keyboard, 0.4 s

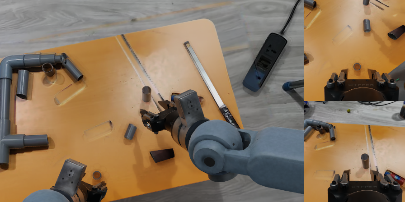R -2 1003 280, -40 79 47, 87 17 45, 48. L -137 1035 114, 14 93 33, 92 0 -39, 48. Camera 1084, 0 96 28, 100 0 0

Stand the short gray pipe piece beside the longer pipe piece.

R> a13 r1 s11 k14 e8 l3 L> x1
